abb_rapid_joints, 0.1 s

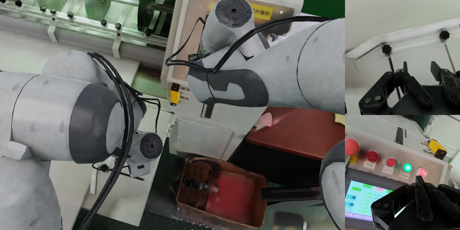R joints 3 11 8 -131 -15 160 21, 591 -116 403, 31 1 -95, -5 100 0, 0. L joints -13 39 1 -136 101 155 10, 405 190 130, 25 38 -89, 83 -56 0, 50. Camera 110 16 1098, 41 -2 -91, -5 -100 0
T_ROB_R: MoveAbsJ [3.3,11.3,7.8,-131.5,-15.1,159.9,20.5], vmax, fine, tool0;
T_ROB_R: g_MoveTo 0.4;
T_ROB_L: MoveAbsJ [-13.1,39.2,0.8,-136.4,101.3,154.8,10.0], vmax, fine, tool0;
T_ROB_L: g_MoveTo 49.6;

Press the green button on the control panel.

T_ROB_R: MoveAbsJ [2.3,9.7,8.8,-133.4,-12.6,158.4,17.7], vmax, fine, tool0;
T_ROB_R: g_MoveTo 0.0;
T_ROB_L: g_MoveTo 49.1;
